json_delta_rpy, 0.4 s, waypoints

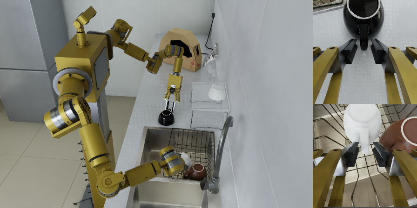R 480 -273 -28, 17 54 -83, 96 -28 1, 32. L 397 163 40, -12 -45 -88, -97 25 1, 31. Camera 465 -1313 1093, -9 82 -56, 99 10 0

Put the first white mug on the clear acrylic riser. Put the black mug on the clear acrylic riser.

{"right": {"position": {"x": -0.3, "y": -0.2, "z": -0.7}, "rotation": {"roll": 0.0, "pitch": 0.1, "yaw": 0.2}, "grip": 0.33}, "left": {"position": {"x": -0.4, "y": 0.7, "z": -1.3}, "rotation": {"roll": 0.1, "pitch": 0.1, "yaw": 0.1}, "grip": 0.32}}
